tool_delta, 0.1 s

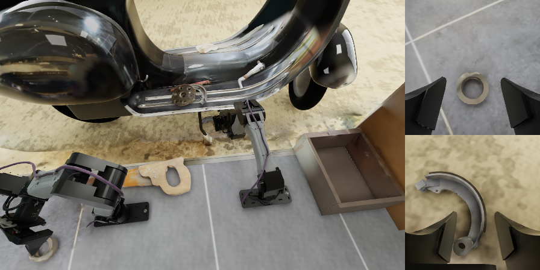R 100 998 760, -44 44 78, 87 0 49, 60. L -553 688 53, -37 38 -85, -92 1 40, 86. Camera 1023, 0 83 55, 100 0 0

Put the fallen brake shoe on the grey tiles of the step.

R498500500500499501499 L500500500500500500501
